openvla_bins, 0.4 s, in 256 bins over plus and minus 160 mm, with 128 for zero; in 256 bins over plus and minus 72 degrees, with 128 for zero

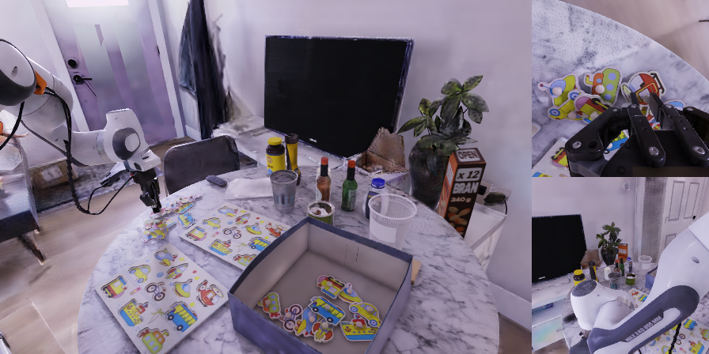R -379 106 1041, 16 88 45, -8 -45 89, 22. Camera 599, -6 -88 -48

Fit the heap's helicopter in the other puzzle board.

128 128 128 128 128 128 66
